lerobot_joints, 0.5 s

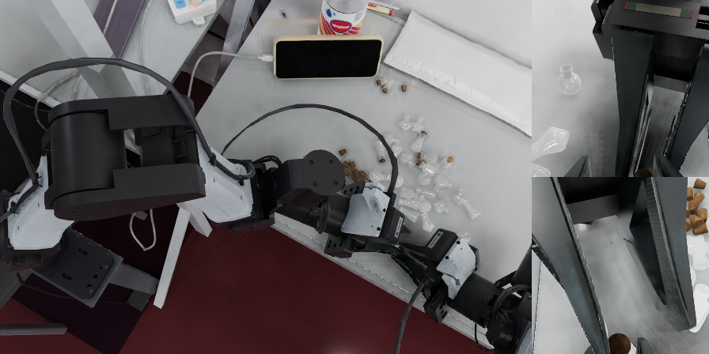R joints 4 100 24 12 -61 -60, 238 -144 18, 14 89 -44, 99 -17 -1, 16. L joints -52 124 48 55 26 8, 248 -126 38, 17 -93 -32, -98 -19 2, 29. Camera 58 -22 795, 23 13 -96, 49 -87 0
{"right_j1.pos": 4.4, "right_j2.pos": 99.9, "right_j3.pos": 23.7, "right_j4.pos": 12.2, "right_j5.pos": -60.8, "right_j6.pos": -60.1, "right_grip.pos": 16, "left_j1.pos": -51.9, "left_j2.pos": 124.2, "left_j3.pos": 48.3, "left_j4.pos": 55.0, "left_j5.pos": 26.3, "left_j6.pos": 8.2, "left_grip.pos": 29}

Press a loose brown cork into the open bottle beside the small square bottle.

{"right_j1.pos": 4.4, "right_j2.pos": 98.8, "right_j3.pos": 24.4, "right_j4.pos": 10.7, "right_j5.pos": -60.4, "right_j6.pos": -60.2, "right_grip.pos": 40, "left_j1.pos": -52.2, "left_j2.pos": 122.0, "left_j3.pos": 49.0, "left_j4.pos": 53.2, "left_j5.pos": 28.0, "left_j6.pos": 8.0, "left_grip.pos": 31}
